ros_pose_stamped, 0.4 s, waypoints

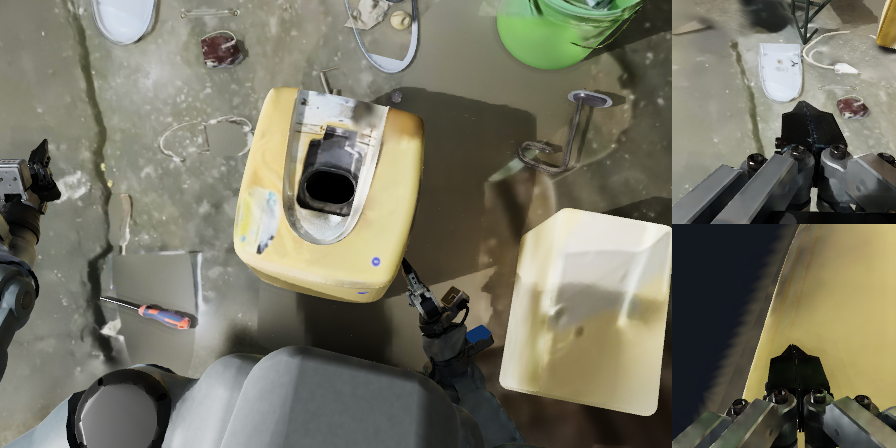R 307 -63 280, 65 60 46, 35 31 -89, 0. L 337 568 433, 88 24 -42, 26 -97 0, 0. Camera 104 17 1443, 20 5 -98, 23 -97 0
right_pose: {position: {x: 0.3071, y: -0.0627, z: 0.2797}, orientation: {x: -0.474, y: 0.207, z: -0.347, w: 0.782}}
right_gripper: {position: 0.0000}
left_pose: {position: {x: 0.3367, y: 0.5684, z: 0.4334}, orientation: {x: -0.834, y: -0.112, z: -0.535, w: 0.070}}
left_gripper: {position: 0.0000}

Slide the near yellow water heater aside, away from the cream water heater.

right_pose: {position: {x: 0.2938, y: -0.0371, z: 0.2860}, orientation: {x: -0.474, y: 0.190, z: -0.324, w: 0.797}}
left_pose: {position: {x: 0.3367, y: 0.5682, z: 0.4334}, orientation: {x: -0.835, y: -0.112, z: -0.534, w: 0.070}}
